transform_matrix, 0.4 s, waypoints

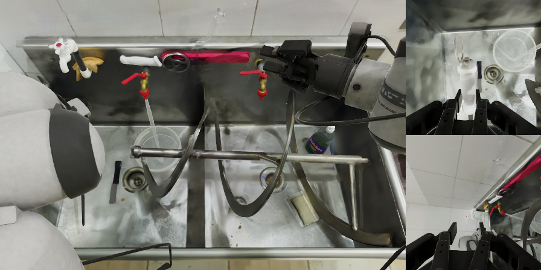R 505 -143 782, 56 79 -26, 0 -31 -95, 45. L 507 412 369, 15 5 -99, -5 -100 -6, 28. Camera 73 3 1250, 47 -1 -88, -1 -100 0
right matrix: 0.829 -0.002 0.559 0.505 -0.532 -0.309 0.788 -0.143 0.171 -0.951 -0.257 0.782; gripper: 0.045
left matrix: 0.988 -0.047 0.148 0.507 -0.055 -0.997 0.052 0.412 0.145 -0.059 -0.988 0.369; gripper: 0.028

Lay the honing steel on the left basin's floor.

left matrix: 0.999 -0.005 -0.045 0.525 -0.003 -0.999 0.040 0.454 -0.045 -0.040 -0.998 0.212; gripper: 0.000
